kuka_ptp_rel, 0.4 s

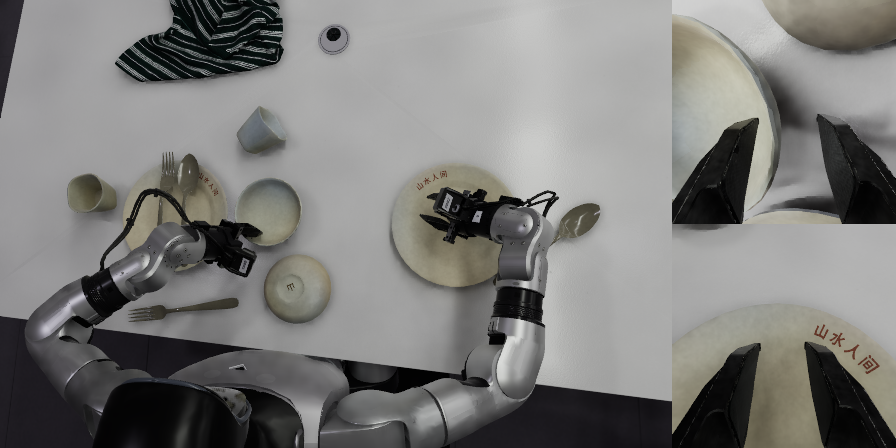R joints -20 -55 18 30 24 -2 73, 299 -202 48, 30 74 -60, 93 -37 0, 27. L joints -38 62 -59 -24 7 17 -55, 238 93 27, 13 -38 -92, -83 46 -31, 34. Camera 145 -202 850, 15 18 -97, 4 -98 -18

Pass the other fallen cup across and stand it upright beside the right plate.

R: GRIP(26.4)
L: PTP_REL {A1 -0.40, A2 2.39, A3 1.59, A4 -1.79, A5 -1.85, A6 -0.16, A7 -1.15}
L: GRIP(35.8)
